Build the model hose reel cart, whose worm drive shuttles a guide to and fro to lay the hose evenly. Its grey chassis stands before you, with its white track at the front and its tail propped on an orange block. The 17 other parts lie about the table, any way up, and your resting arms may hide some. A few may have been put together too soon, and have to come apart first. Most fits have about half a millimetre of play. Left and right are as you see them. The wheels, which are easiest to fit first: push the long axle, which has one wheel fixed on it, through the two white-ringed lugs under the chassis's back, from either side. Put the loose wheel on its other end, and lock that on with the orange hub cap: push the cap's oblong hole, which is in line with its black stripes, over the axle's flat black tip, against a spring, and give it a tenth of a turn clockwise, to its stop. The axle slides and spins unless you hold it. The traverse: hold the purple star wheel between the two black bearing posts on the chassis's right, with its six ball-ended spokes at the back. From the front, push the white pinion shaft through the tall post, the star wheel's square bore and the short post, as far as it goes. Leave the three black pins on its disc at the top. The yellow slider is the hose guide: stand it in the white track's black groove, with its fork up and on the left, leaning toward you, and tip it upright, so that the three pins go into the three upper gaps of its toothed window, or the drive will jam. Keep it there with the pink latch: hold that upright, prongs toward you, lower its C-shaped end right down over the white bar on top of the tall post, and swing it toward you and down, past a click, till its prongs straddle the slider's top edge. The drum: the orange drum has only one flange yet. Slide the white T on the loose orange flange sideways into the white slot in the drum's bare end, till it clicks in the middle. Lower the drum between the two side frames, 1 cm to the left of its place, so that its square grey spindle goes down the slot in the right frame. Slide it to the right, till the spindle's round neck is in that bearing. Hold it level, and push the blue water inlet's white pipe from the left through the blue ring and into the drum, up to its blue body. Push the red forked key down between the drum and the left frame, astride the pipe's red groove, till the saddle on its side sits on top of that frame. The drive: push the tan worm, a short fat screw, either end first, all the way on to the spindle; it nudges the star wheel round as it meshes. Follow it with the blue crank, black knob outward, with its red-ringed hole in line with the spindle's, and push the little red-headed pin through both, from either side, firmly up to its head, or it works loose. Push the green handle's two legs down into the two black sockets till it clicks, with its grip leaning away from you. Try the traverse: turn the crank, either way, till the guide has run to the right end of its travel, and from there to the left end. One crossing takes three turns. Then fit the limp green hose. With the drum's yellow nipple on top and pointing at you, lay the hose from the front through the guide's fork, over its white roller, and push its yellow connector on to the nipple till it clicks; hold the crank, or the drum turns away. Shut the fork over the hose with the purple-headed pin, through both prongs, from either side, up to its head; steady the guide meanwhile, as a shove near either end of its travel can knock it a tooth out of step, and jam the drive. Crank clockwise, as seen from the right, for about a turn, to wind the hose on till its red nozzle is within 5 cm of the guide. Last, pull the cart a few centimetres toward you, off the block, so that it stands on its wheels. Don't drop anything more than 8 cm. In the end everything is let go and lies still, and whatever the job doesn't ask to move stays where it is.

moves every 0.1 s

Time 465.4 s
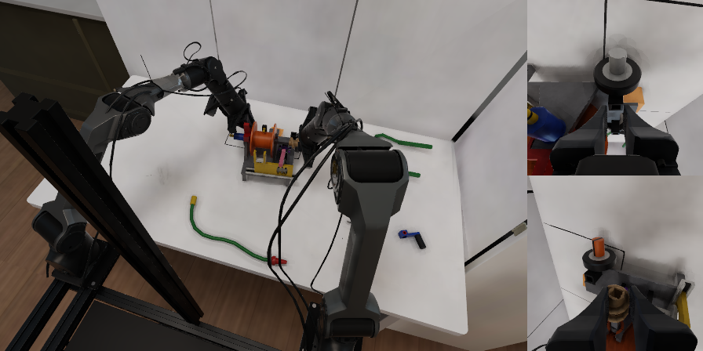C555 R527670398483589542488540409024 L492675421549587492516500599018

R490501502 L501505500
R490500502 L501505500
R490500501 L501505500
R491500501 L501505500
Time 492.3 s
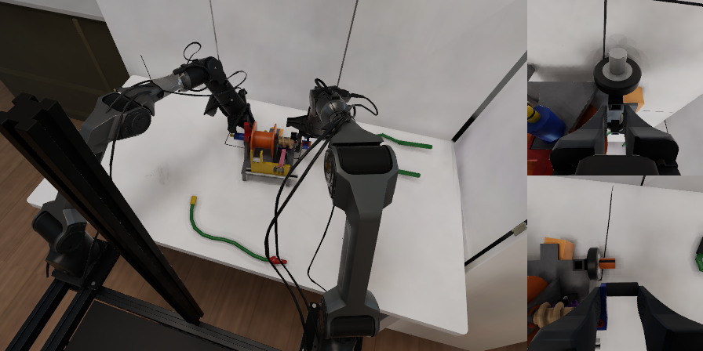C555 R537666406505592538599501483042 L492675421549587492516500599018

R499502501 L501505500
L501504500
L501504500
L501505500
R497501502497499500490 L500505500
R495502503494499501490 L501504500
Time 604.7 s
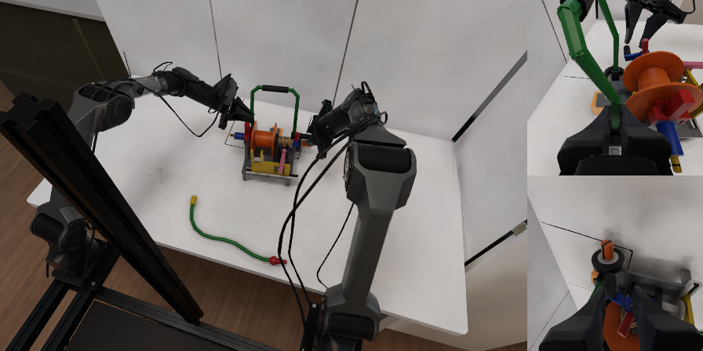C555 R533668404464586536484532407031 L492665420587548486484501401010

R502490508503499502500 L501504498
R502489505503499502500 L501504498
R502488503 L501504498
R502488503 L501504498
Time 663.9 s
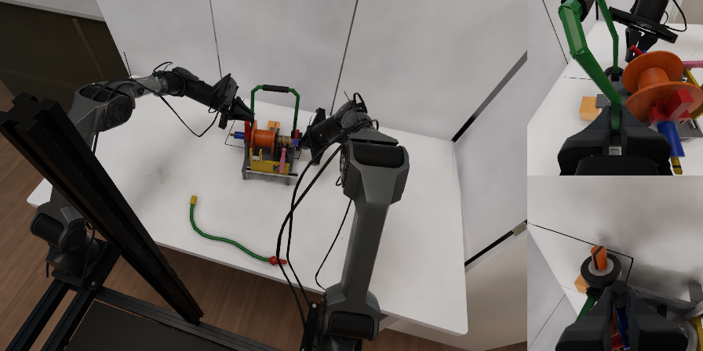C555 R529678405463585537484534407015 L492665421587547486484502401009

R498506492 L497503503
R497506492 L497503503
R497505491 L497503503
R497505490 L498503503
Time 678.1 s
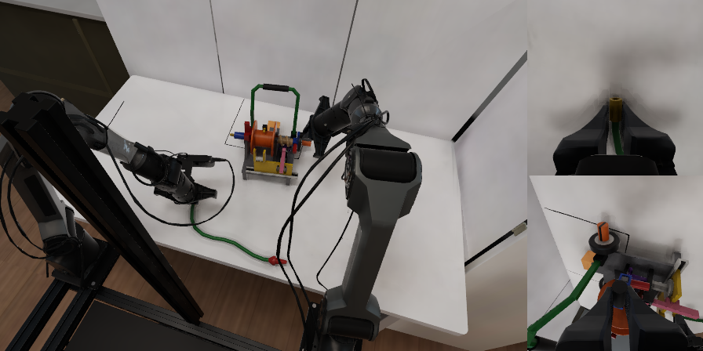C555 R529661399462585538485535407015 L450693366506596526600496491014

L500470499
L501472499
L502480500
L502490500
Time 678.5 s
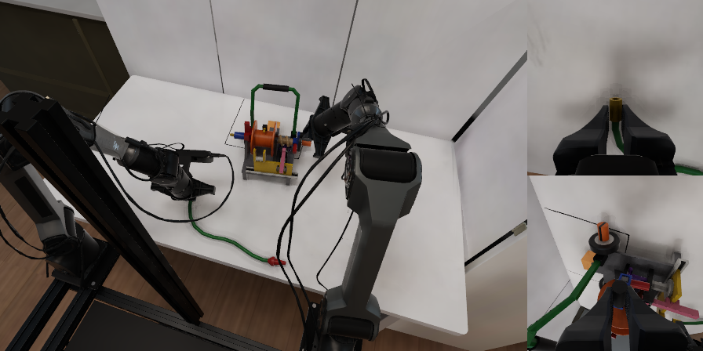C555 R529661399462585538485535407015 L449688366505597525600497491014

L503492500
L503492501
L503493501
L504494500
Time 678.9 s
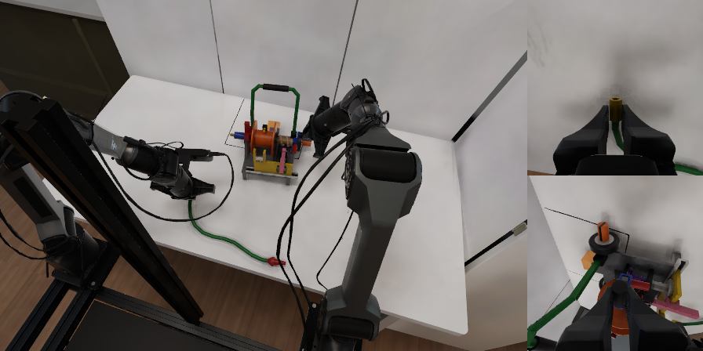C555 R529661399462585538485535407015 L449687366505596526600497491014

L503496500
L502498499
hold
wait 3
L520488504503501496490
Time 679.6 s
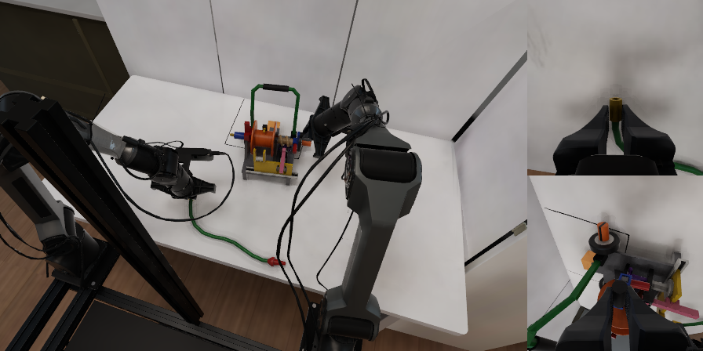C555 R529661399462585538485535407015 L450686366506596526599496491014

L540477508507503492490
L555467510510504489490
L559465511511504489490
L558465512511504490490
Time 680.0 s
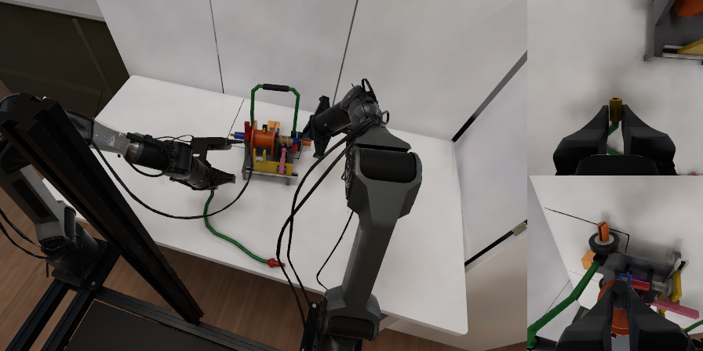C555 R529661399462585538485535407015 L468675369520592535598485486014

L557467512511503490490
L556468513511503490490
L556468513511503490490
L553469514511504491490
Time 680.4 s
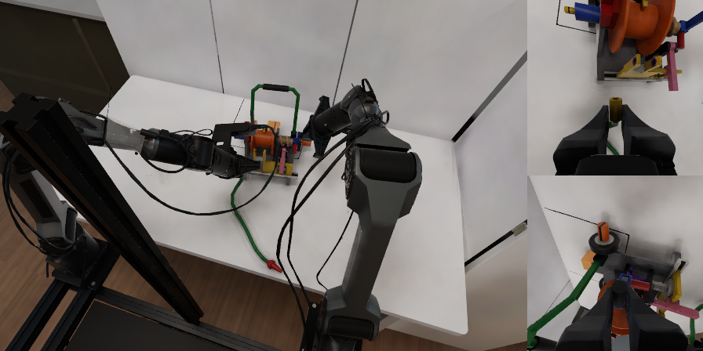C555 R529661399462585538485535407015 L488663373532584544594474480014

L549471514510503492490
L534480519508502495490
L520488523506501497490
L505497527504501499490
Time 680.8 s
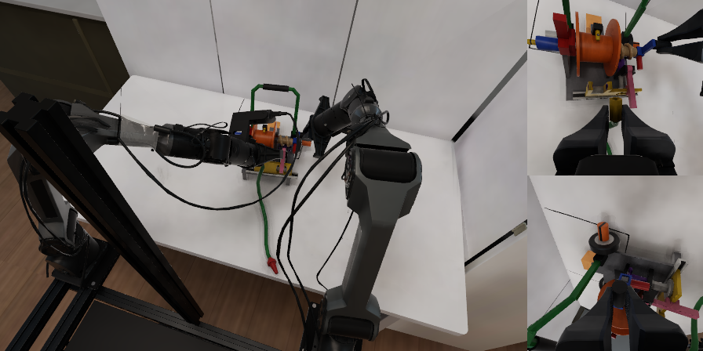C555 R529661399462585538485535407015 L499656377539578549592469476014

L497502530
L498503532
L503502530
L505507526497501500490
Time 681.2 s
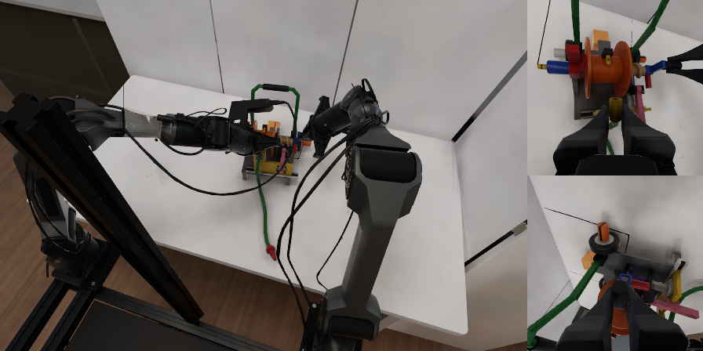C555 R529661399462585538485535407015 L498656387538577551592471476014

L505512523494501500490
L504511516494501500490
L503511514492501501490
L503509513490501502490
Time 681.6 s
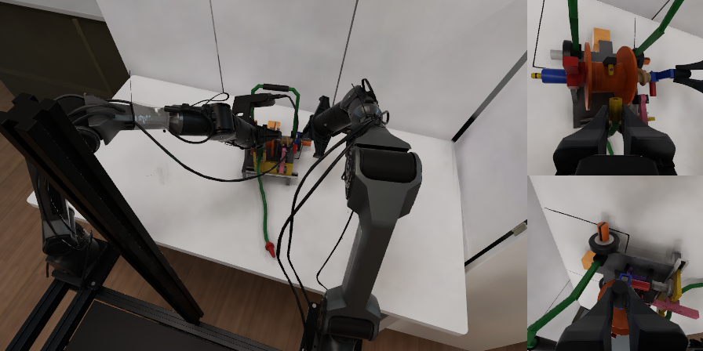C555 R529661399462585538485535407015 L499659392538581544593469478014

L501509513490500502490
L499508510492500502490
L498507510493499503490
L499505510492499503490
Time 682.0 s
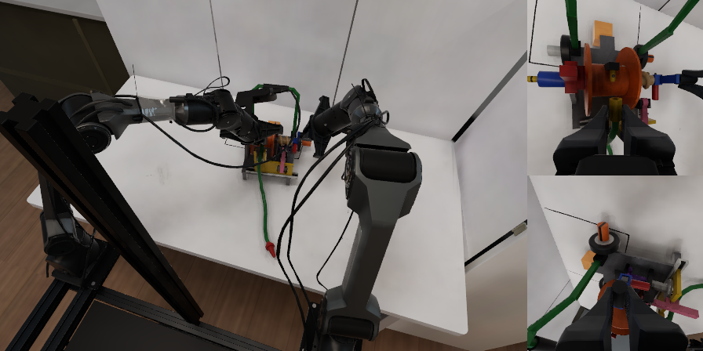C555 R529661399462585538485535407015 L500660394536586536593469481014

L500504512491499503490
L500504512490499503490
L499504511491499503490
L498504508494499502490
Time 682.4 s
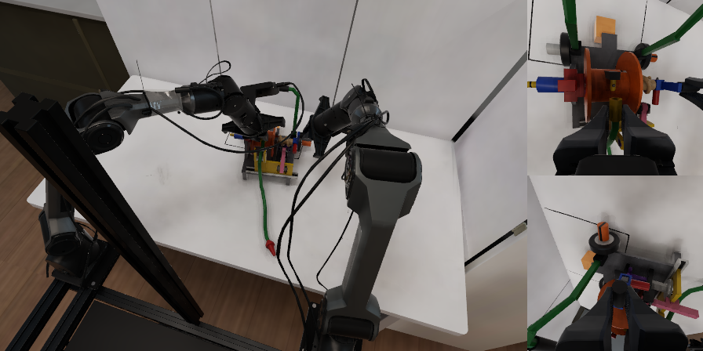C555 R529661399462585538485535407015 L500660397533590528594470485014

L498504505497499502490
L498505504
L498504504
L499504504
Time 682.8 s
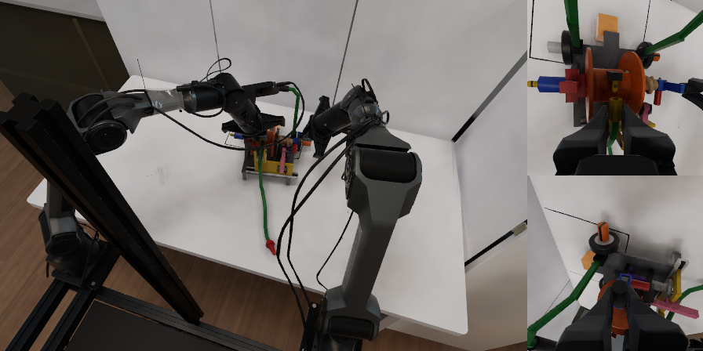C555 R529661399462585538485535407015 L500660397532591526595471486014

L499503504
L499502503
L499501502
L500500501
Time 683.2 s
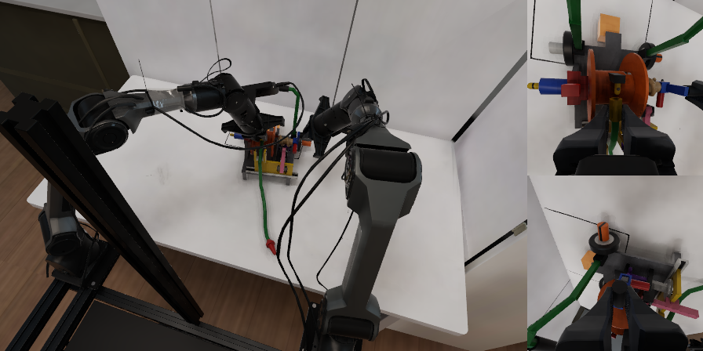C555 R529661399462585538485535407015 L499661398531591526595471487014

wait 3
L502500501506502498490
L504500502512503496490
L504499501510503497490
L504498500506502498490
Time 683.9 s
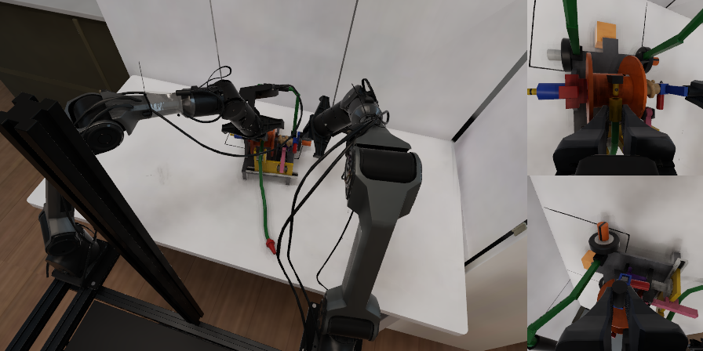C555 R529661399462585538485535407015 L500662399534588532594470482014

L502498499503501499490
L501498498
L501498498
L501498497
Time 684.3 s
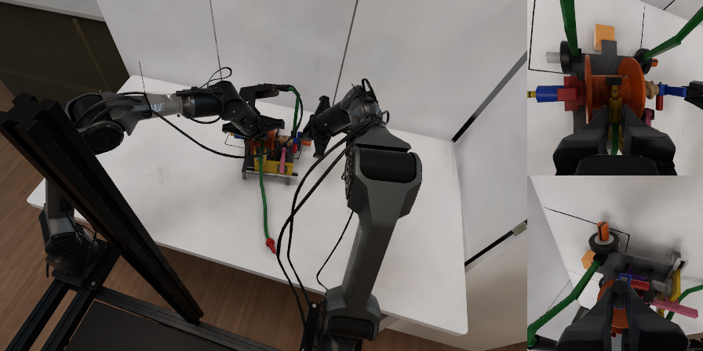C555 R529661399462585538485535407015 L500662399534588534594470481014

L501498497
L501499498
L501498499
hold
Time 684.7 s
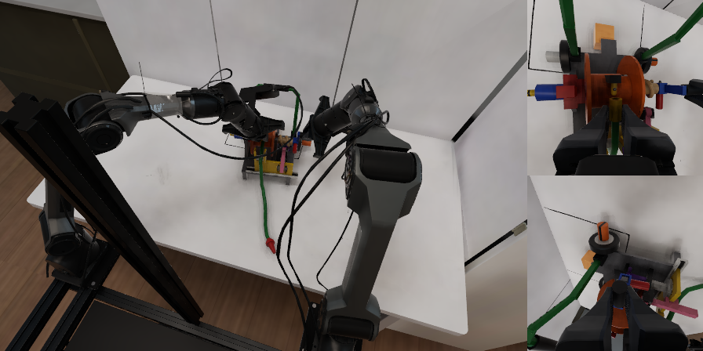C555 R529661399462585538485535407015 L500662398534588534594471481014

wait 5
L498500503
L497501505500499500490
L497501505
L497501505
L497501505
L497501504
L497501504
L497501504
L498501503
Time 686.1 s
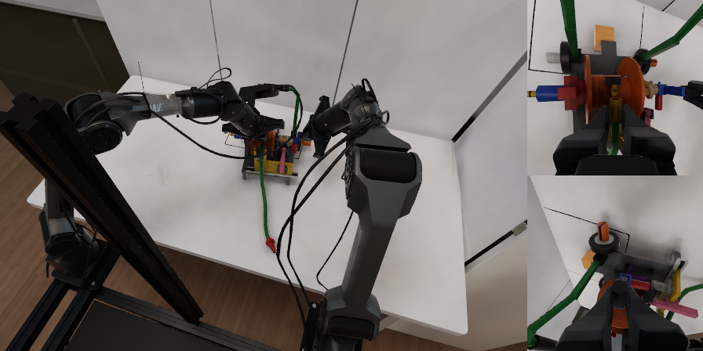C555 R529661399462585538485535407015 L500661399535587534594470481014

L499501502
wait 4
L500501501
L500501502
L500501503
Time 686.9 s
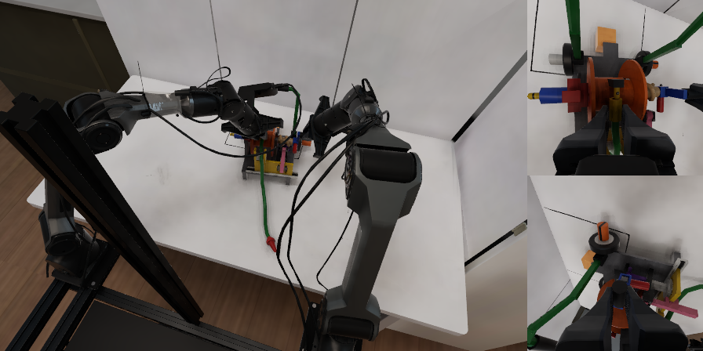C555 R529661399462585538485535407015 L499661400534587534594470482014

L501500503
L502500504
L502500504
L501501503
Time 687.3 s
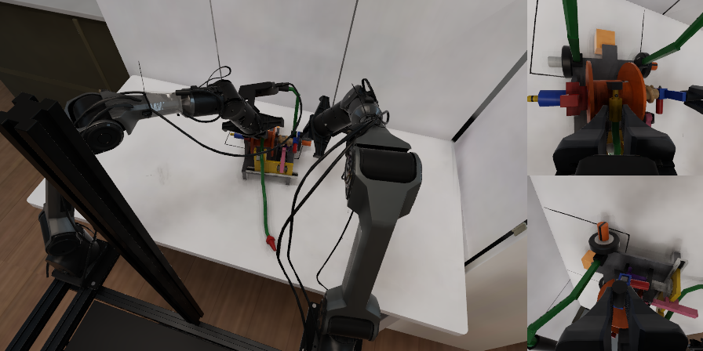C555 R529661399462585538485535407015 L500661400535587535594470481014

L500501502
hold
hold
hold
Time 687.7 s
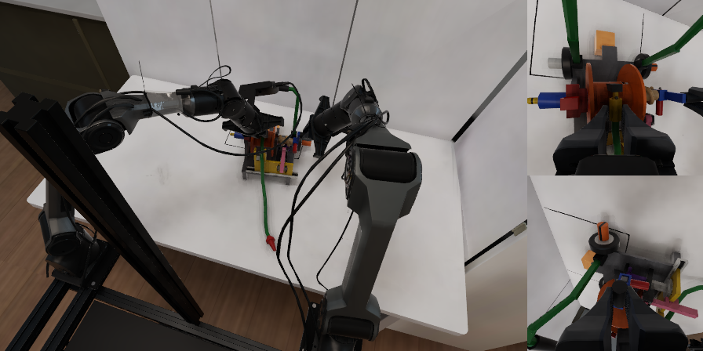C555 R529661399462585538485535407015 L500661401535587535593470481014

hold
hold
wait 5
R498502498499499500490 L500499504
R496504496498499500490 L500498508501500499490
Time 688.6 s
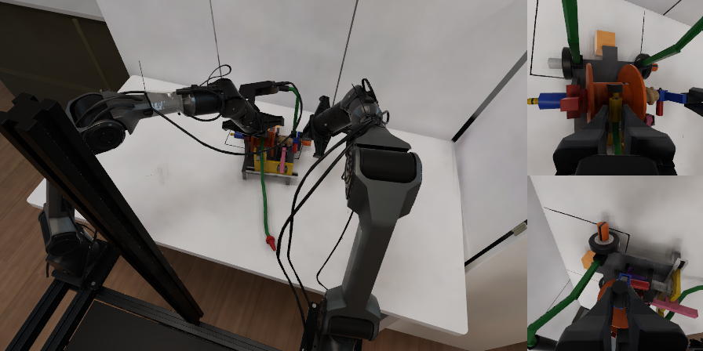C555 R529661399462585538485535407015 L500661401535587534594470481014

R496505494497498500490 L500496512
R495506492496498500490 L499494514503499498490
R496506493496498500490 L499495513503499498490
R495507492496497500490 L499494514503499498490
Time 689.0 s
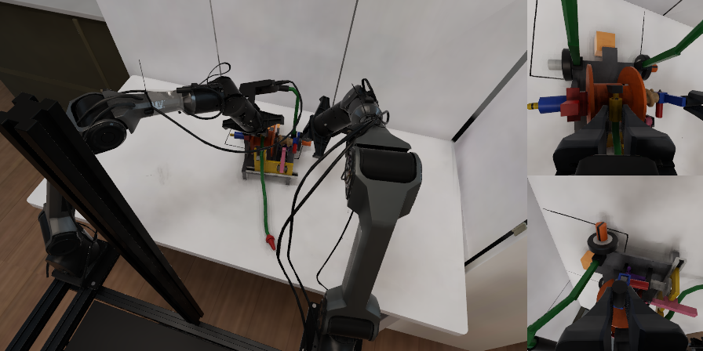C555 R529661399462585537484534407015 L500661402535587534594470481014

R494507491496496500490 L499492517504498498490
R493508490495496500490 L499492519504498498490
R493509489495496500490 L498491522505498497490
R492510488494495501490 L498489524506498496490
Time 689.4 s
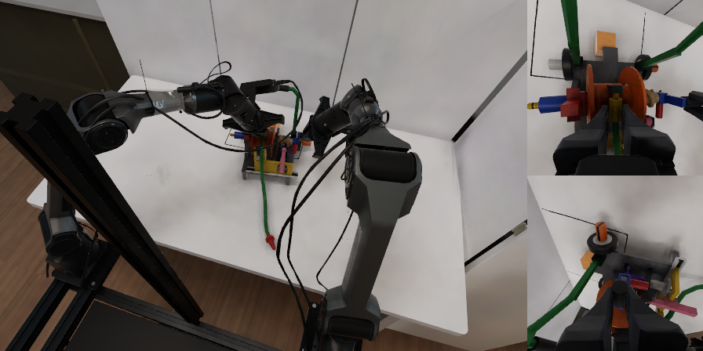C555 R529661399462585537484533407015 L500661402534588533594470482014

R491511486494495501490 L498488526506498496490
R491510486494495501490 L498489526506498496490
R492510486494495500490 L498489525506498496490
R492510487494494500490 L498489525507498496490
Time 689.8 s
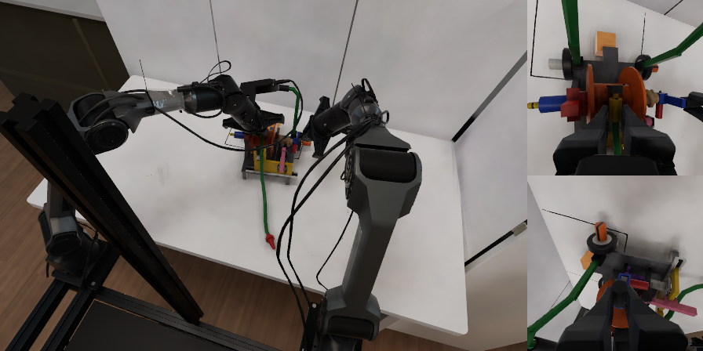C555 R529661399462585537483533407015 L500661402534588533594470482014

R492510487494494500490 L498489525507498496490
R492510487494494500490 L498489524506498496490
R491510487495494500490 L498489524506498496490
R492510487495495500490 L498489525507498496490
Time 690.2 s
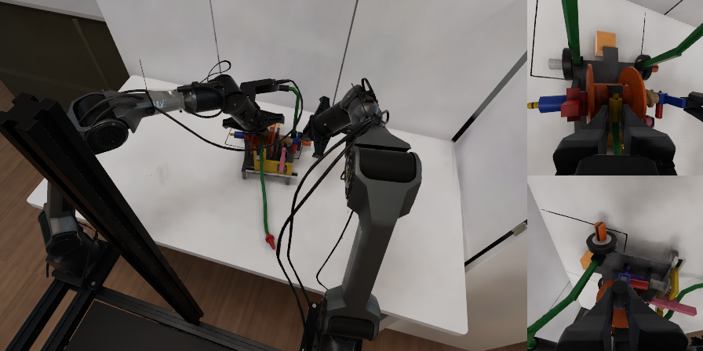C555 R529661399462585537483533407015 L500661402534588533594470482014

R492509488495495500490 L498489525507498496490
R491510486494494501490 L497488528507497496490
R491511485494494501490 L497487530508497495490
R491511485494494501490 L497486530508497495490
R491511486495495500490 L496486529508497495490
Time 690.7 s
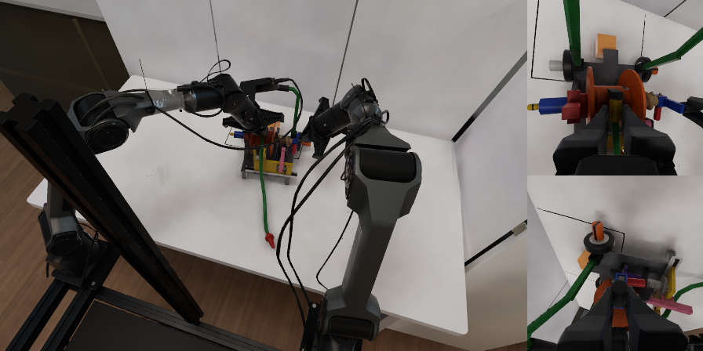C555 R528661398461585535484531406015 L500661403534588533594470482014

R490512485494494500490 L496485532509497495490
R490512485494494501490 L496485532509497495490
R490513484493494501490 L496484533509497495490
R489514483493494501490 L495483535510497495490
R489513483493494501490 L495484535510497495490
R489513483493494501490 L496484535510497495490
R490514483493493501490 L496484534509497495490
R490514483493493500490 L496484534509497495490
R490513483493493500490 L496484534510497495490
R490513483493493501490 L496484534509497495490
R490513483493493501490 L496483534509497495490
R490513483493493500490 L496484534509497495490
R493510488495495500490 L498486526508498495490
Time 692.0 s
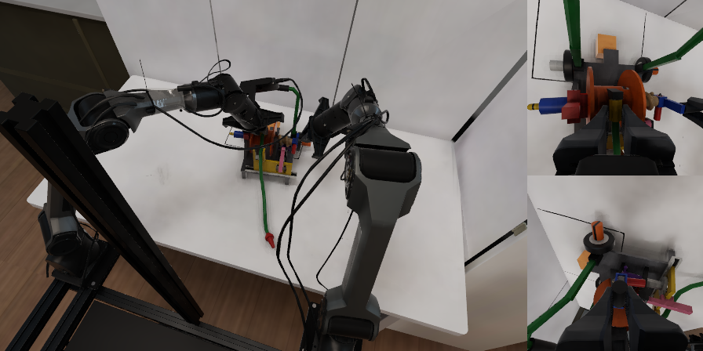C555 R528661398461585535483531406015 L500661404534588533594471482014

R496506492497496500490 L500489518506498496490
R498504496499497499490 L500492512505499496490
R500502499501498499490 L501495507504500497490
R500502499 L501495507504500497490
R502501501502499499490 L502497503503500498490
R503499503 L503498499502500499490
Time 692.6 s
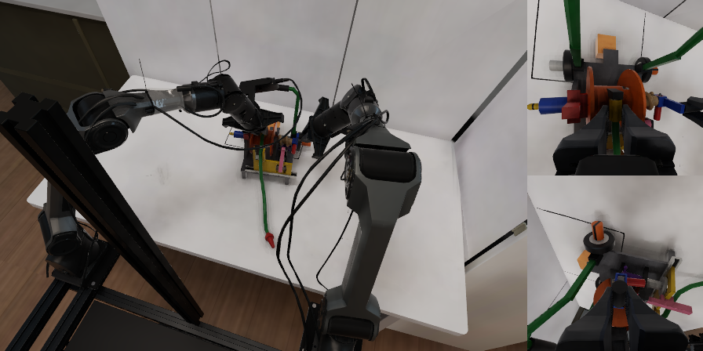C555 R528661398461585535484531406015 L500661403535588534594470482014

R504498505503500499490 L503499497501500499490
R504499504503500498490 L502499498
R505497506504501498490 L502501496501501499490
R506496507504501498490 L503502494500501500490
